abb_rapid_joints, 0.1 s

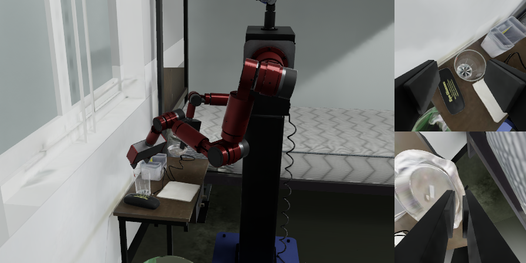R joints 120 -108 82 62 -7 -83 -125, 408 -303 60, 18 12 -98, -61 -76 -21, 8. L joints -102 -96 126 -93 -8 68 1, 511 181 178, 43 -44 -79, -63 -77 8, 55. Camera 47 1768 913, 13 -93 -34, -99 -14 0
T_ROB_R: MoveAbsJ [119.6,-108.1,81.7,62.3,-7.3,-82.8,-125.4], vmax, fine, tool0;
T_ROB_R: g_MoveTo 8.1;
T_ROB_L: MoveAbsJ [-101.9,-95.8,125.7,-92.7,-8.4,68.3,1.4], vmax, fine, tool0;
T_ROB_L: g_MoveTo 55.0;

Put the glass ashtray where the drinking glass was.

T_ROB_R: MoveAbsJ [125.4,-110.3,91.3,52.9,-10.2,-79.4,-131.6], vmax, fine, tool0;
T_ROB_R: g_MoveTo 0.0;
T_ROB_L: g_MoveTo 54.4;
